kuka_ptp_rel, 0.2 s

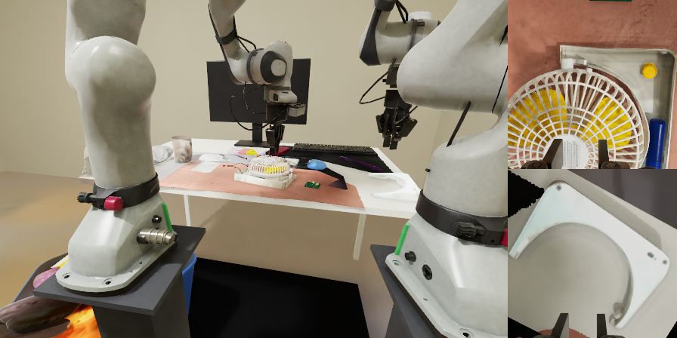R joints -33 -16 31 -154 14 139 52, 403 -329 154, 0 0 -100, -91 -42 0, 25. L joints -39 12 9 -131 0 141 74, 456 43 104, -2 4 -100, -97 26 3, 30. Camera -405 -28 333, 93 16 -33, 17 -99 0

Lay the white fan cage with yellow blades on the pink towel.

R: GRIP(25.3)
L: PTP_REL {A1 3.66, A2 -0.05, A3 1.81, A4 -0.15, A5 -0.33, A6 -0.17, A7 4.92}
L: GRIP(29.7)
